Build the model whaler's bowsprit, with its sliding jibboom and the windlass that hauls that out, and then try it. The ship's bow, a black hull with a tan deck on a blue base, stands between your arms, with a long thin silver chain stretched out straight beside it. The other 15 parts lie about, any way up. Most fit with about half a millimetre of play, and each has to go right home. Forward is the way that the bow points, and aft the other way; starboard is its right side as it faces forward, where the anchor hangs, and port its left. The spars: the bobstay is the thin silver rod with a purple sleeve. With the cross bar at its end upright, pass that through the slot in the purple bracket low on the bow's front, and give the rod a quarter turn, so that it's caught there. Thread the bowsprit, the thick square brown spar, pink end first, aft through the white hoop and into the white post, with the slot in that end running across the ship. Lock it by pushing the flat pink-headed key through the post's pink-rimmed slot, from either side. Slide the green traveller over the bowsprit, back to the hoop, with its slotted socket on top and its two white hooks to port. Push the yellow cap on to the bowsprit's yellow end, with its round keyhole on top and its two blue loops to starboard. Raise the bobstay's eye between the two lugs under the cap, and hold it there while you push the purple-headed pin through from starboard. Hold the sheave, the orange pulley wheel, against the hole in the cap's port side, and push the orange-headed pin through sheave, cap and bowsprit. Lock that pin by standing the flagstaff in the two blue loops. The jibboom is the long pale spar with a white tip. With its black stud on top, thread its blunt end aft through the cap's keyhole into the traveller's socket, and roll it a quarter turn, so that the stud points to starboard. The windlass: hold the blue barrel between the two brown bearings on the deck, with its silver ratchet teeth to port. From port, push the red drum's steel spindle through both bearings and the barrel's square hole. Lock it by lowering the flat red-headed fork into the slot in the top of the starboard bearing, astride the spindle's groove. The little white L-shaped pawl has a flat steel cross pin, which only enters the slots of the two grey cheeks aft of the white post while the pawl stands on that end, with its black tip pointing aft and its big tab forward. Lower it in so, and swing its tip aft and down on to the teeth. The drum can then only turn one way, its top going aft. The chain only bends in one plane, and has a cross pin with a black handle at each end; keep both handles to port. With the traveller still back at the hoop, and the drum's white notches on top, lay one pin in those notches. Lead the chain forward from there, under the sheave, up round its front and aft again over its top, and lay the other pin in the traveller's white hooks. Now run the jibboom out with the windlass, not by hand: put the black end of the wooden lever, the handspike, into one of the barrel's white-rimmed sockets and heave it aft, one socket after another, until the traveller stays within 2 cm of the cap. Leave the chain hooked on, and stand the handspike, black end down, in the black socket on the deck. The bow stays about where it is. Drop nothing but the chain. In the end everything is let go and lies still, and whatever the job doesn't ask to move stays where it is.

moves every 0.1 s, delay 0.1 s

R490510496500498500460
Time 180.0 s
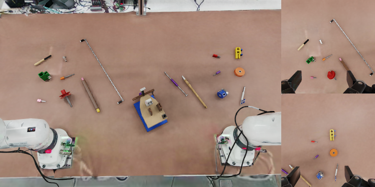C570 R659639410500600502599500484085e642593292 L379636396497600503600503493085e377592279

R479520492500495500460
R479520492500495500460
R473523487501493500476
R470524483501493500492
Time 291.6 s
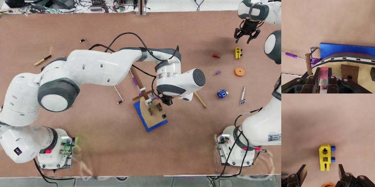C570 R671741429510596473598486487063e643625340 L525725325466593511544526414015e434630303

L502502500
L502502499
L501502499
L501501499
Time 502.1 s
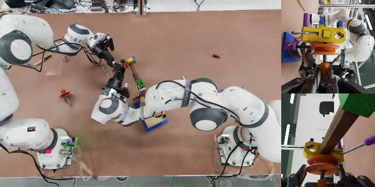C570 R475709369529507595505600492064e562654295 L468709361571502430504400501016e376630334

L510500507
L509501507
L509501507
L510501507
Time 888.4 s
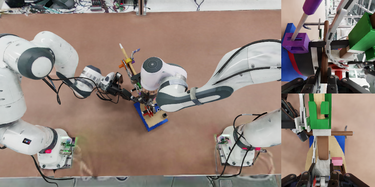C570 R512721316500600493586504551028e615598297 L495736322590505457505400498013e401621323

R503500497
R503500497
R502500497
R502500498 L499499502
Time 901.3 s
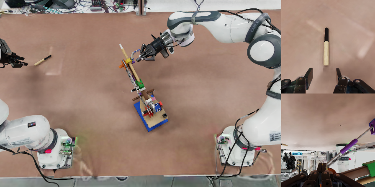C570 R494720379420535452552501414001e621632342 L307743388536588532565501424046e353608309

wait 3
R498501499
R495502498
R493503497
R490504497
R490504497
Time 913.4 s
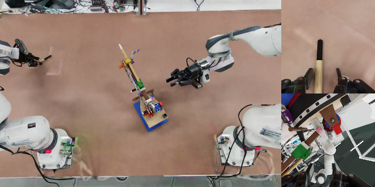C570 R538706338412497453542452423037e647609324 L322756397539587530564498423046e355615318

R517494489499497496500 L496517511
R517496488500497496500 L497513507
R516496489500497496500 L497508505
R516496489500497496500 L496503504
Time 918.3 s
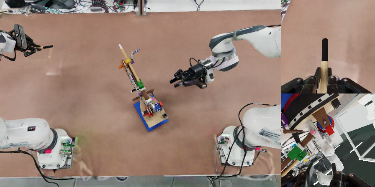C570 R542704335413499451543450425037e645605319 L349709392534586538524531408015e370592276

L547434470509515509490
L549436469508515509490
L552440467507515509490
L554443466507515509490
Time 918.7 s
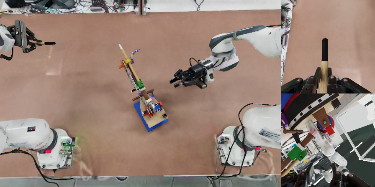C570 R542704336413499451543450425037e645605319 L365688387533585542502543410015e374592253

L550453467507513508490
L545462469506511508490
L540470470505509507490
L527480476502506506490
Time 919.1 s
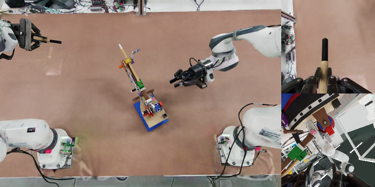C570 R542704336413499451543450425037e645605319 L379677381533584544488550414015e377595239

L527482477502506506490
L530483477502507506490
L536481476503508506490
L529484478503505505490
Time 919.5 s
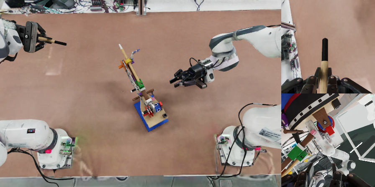C570 R542704336413499451543450425037e645605319 L389672377533583545478553418015e378598231

L530485476503505506490
L531487475504506506490
L535487475504507507490
L528489478503505506490
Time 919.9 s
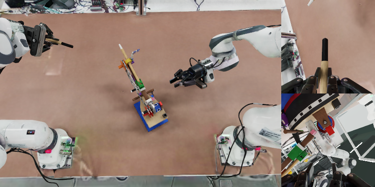C570 R542704336413499451543450425037e645605319 L399669373534583545468555423015e377600226

L524491480503504505490
L519493483503503505490
L517494484503502505490
L515494486503501504490
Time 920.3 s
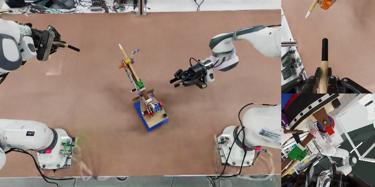C570 R542704336413499451543450425037e645605319 L408668369534583545460556427015e376603221

L512493488503500504490
L509493490503500503490
L507493491503500503490
L507494491503499503490
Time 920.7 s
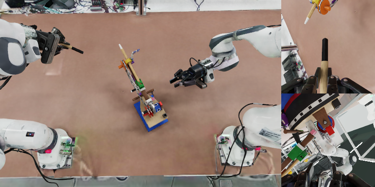C570 R542704336413499451543450425037e645605319 L413667367534582545456556430015e376604220

L507494491503499503490
L507494491503499503490
L504493492502499503490
L501493493502498502490
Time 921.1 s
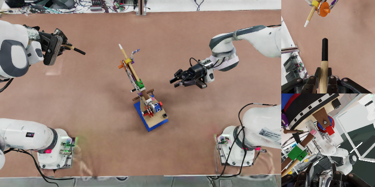C570 R542704336413499451543450425037e645605319 L416667366534582546454557431015e375604219

L499493495501498502490
L498494495501497502490
L498494495501497502490
L498494495501497502490
L499494495
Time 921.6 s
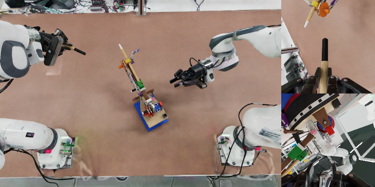C570 R542704336413499451543450425037e645605319 L416667366533582546454557432015e375605218

L500496496
L499499497
L499501498
L499502499
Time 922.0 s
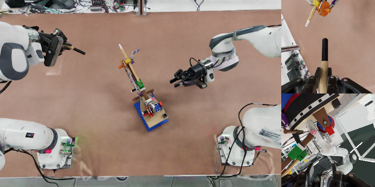C570 R542704336413499451543450425037e645605319 L416665364531582548455557432015e374606216

hold
hold
hold
L514500495501504501490
L528500489503507503490
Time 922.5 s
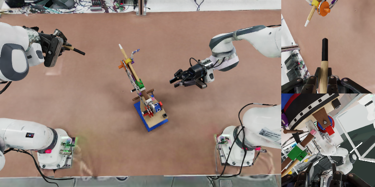C570 R542704336413499451543450425037e645605319 L416666364531582548455557432015e374607216

L540500484505510504490
L533499487505507503490
L533499488506507503490
L534501487506508504490
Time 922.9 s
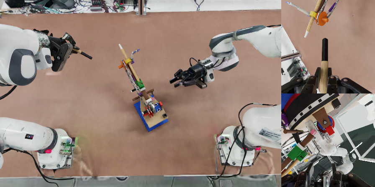C570 R542704336413499451543450425037e645605319 L426666360532582547447556437015e373607215

L539502486507509504490
L530501489506507503490
L532502489506507503490
L534504489506508503490
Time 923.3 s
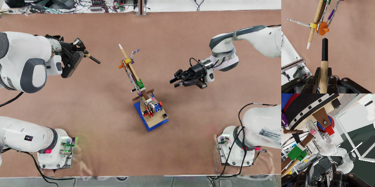C570 R542704336413499451543450425037e645605319 L437667356532582548439557445015e371608215

L539505487507509504490
L532505491505507503490
L534507491505508503490
L537509492505509503490
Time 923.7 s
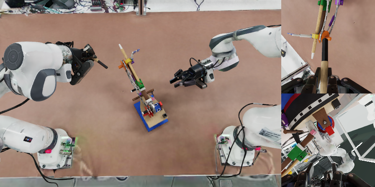C570 R542704335413500451543450425037e645605319 L448667350532580551432557454015e370608214

L543511490505510504490
L536511493503508503490e509487516
L539513493503508503490
L542513493503509503490
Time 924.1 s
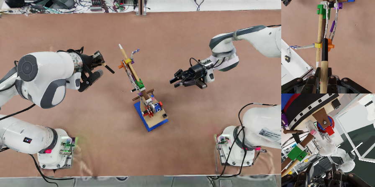C570 R542704335413500451543450425037e645605319 L456669346532579553426556462015e371608214

L549514491504510503490
L542511494502509502490
L543513494502509502490
L545514494502510503490
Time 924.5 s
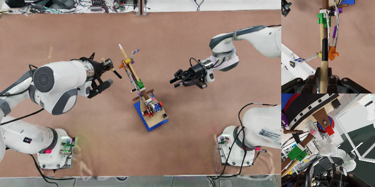C570 R542704335413500451543450425037e645605319 L466673342533577554420554472015e373606216

L550516492503511504490
L542513495501508502490
L542514496501508502490
L543515497502508503490
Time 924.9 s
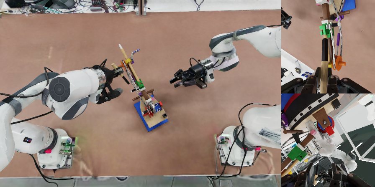C570 R542704335413500451543450425037e645605319 L477677337534577554416551482015e377604219

L547518495503510503490
L540514498502508502490
L542515497502508502490
L544515496502509502490
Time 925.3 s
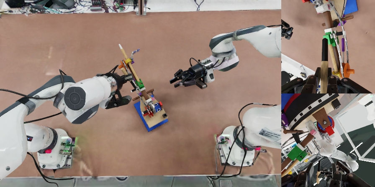C570 R542704335413500451543450425037e645605319 L487682334535576555412547492015e383603222

L549517493502510502490e533489529
L541513496501508501490
L542514495500508501490
L543515494501509501490
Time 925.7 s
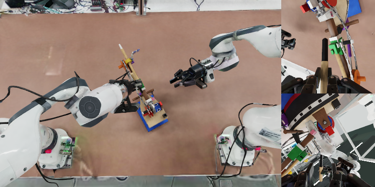C570 R542704335413500451543450425037e645605319 L496687331535575557409542501015e390602225

L548518491502511502490
L539513494500508500490
L537514493500508500490
L534513492500508499490
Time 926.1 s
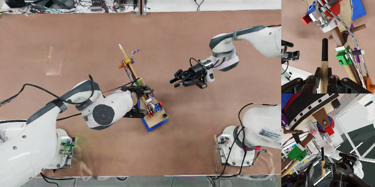C570 R542704335413500451543450425037e645605319 L506694327536574557407536512015e399603227

L534514491500508499490
L528508493499506498490
L524506495498504497490
L520507492497503497490
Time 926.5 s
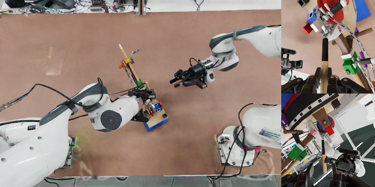C570 R542704335413500451543450425037e645605319 L511699326537573557407533517015e404605227

L519510488497503497490
L519511484496503497490
L519511481496503497490
L519512477496503498490
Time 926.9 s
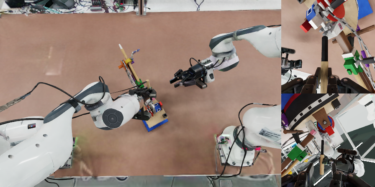C570 R542704335413500451543450425037e645605319 L512700328537573558407533518015e407605228

L518514474496503498490
L518516472495503498490
L519518470495503498490e505499506
L518518468495503498490
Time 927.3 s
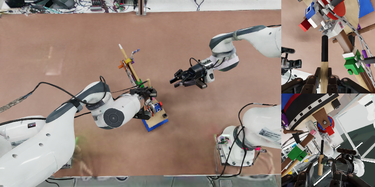C570 R542704335413500451543450425037e645605319 L512701329537572559407533518015e408606229

L517517467494503498490
L517516466494503498490
L517516465494503498490
L516516465494503498490
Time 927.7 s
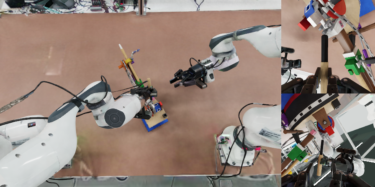C570 R542704335413500451543450425037e645605319 L513701330537572559407532518015e409607229

L516516465493503498490
L516516465493504498490
L516516465493504498490
L516516465493504498490
L516516465493504498490
L516516465493503498490
L516516465493503498490
L516516465493503498490
L516516465493504498490
L500500500500500500490
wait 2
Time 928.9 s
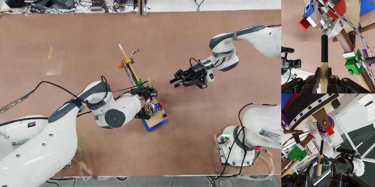C570 R542704335413500451543450425037e645605319 L513701330537571560407532518015e409607228

hold
L502496501
L503492503
L504487505
L506483507
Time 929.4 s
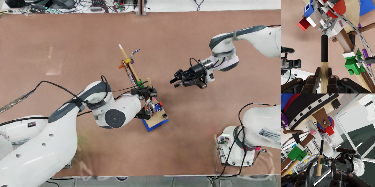C570 R542704335413500451543450425037e645605319 L513701330536571560407532519015e409607228

L508478508
L511474509
L511476508
L509480505
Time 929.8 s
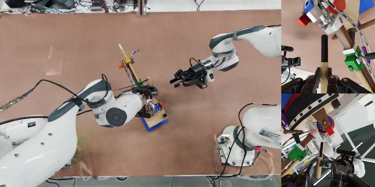C570 R542704335413500451543450425037e645605319 L513699332535571561407531518015e409607229

L507484504
L506486503
L506486503
L506486503
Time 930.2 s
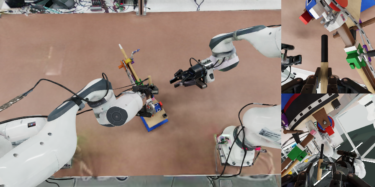C570 R542704335413500451543450425037e645605319 L513698332535571561407531517015e409606229

L506489502
L504493500
L503498499
L501501498
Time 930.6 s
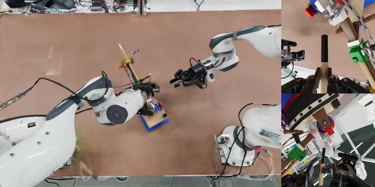C570 R542704335413500451543450425037e645605319 L515694333536570561407532518015e409606229

L501503498
L500502498
hold
hold
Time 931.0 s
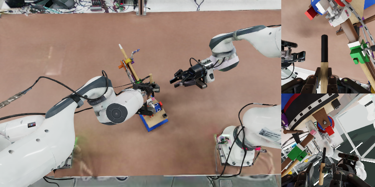C570 R542704335413500451543450425037e645605319 L515695333537571560407532518015e408605231

Le496493511
Le492486523
Le488480534
L500501499497499498490e485477543
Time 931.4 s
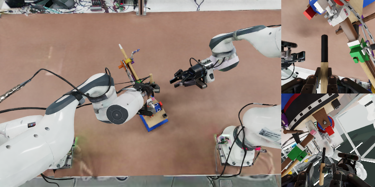C570 R542704335413500451543450425037e645605319 L515695333536570561407531520015e407603234

L501501499497499499490e484477548
L502500499e484479550
L503499499e484482550
L503498499e484486549
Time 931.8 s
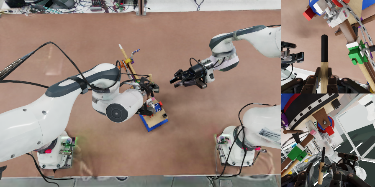C570 R542704335413500451543450425037e645605319 L514695333536572559407531518015e402597246

L502498500
L501498501
L500498502
L499497504504500499490
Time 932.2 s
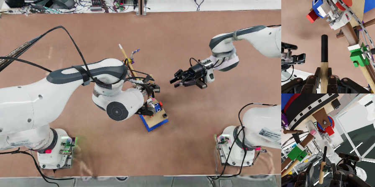C570 R542704335413500451543450425037e645605319 L515696332536573557407533517015e398594257

L499497503504500500490
L499497502503500500490
L499497503
L499497503
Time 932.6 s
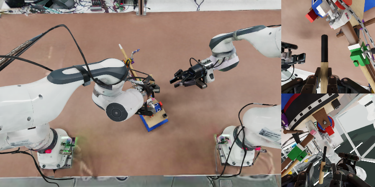C570 R542704335413500451543450425037e645605319 L515695332537572558407533518015e398594258

L499498503
L499498502
L499498501
L499498501
hold
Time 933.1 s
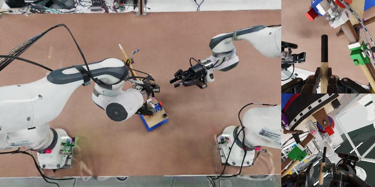C570 R542704335413500451543450425037e645605319 L515695332537572559407532518015e398594258

hold
hold
hold
L499502500
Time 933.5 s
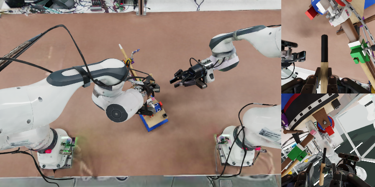C570 R542704335413500451543450425037e645605319 L515694333537571560407532519015e398594256

L499502500
L499502500
L499503498501499499490
L500504496502498499490
L500504495504498498490
